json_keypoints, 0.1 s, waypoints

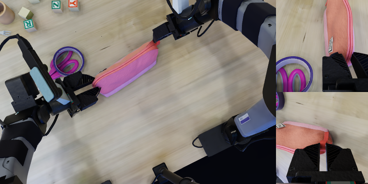R 354 -160 65, 18 62 -77, 14 -79 -60, 13. L 303 56 64, 10 -88 -46, -99 -13 2, 22. Camera 149 -2 764, 11 -5 -99, -43 -90 0
{"right": {"points": [332.4, -234.3, 157.4, 351.4, -147.2, 75.3, 356.2, -173.6, 55.3]}, "left": {"points": [290.3, 161.5, 119.9, 281.9, 53.2, 64.8, 323.3, 58.6, 63.9]}}

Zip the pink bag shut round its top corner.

{"right": {"points": [332.6, -234.1, 157.5, 350.4, -140.4, 80.5, 357.8, -180.0, 50.4]}, "left": {"points": [291.3, 163.6, 119.5, 294.0, 56.8, 63.9, 313.9, 59.4, 63.5]}}
